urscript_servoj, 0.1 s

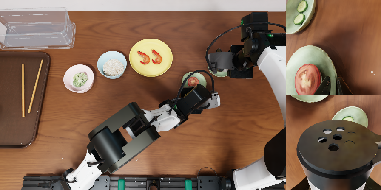R joints 1 102 85 -57 6 -89, 394 -277 150, 27 -12 -96, 96 -3 27, 37. L joints -55 127 71 14 -10 35, 342 -181 24, 58 -51 -64, -81 -23 -55, 7. Camera 61 35 790, 34 0 -94, 1 -100 0
servoj([0.0184, 1.7862, 1.4861, -0.9874, 0.1109, -1.5534]) # right
rq_move(154) # right
servoj([-0.9681, 2.2195, 1.2402, 0.2527, -0.1737, 0.6182]) # left
rq_move(237) # left

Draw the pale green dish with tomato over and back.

servoj([-0.1452, 1.7693, 1.4190, -0.9286, -0.4913, -1.4629]) # right
rq_move(255) # right
rq_move(245) # left
